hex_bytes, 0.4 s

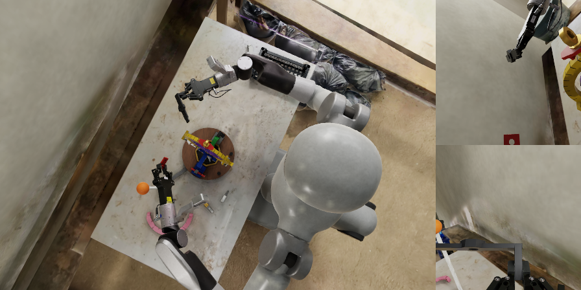R -131 1097 338, -91 0 -40, -40 18 90, 9. L -203 1070 59, -20 24 95, 50 86 -11, 19. Camera 1434, 0 99 13, 100 0 0

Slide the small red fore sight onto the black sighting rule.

800800800800800800FFFB61727A2F6E4A4FCFDFFF
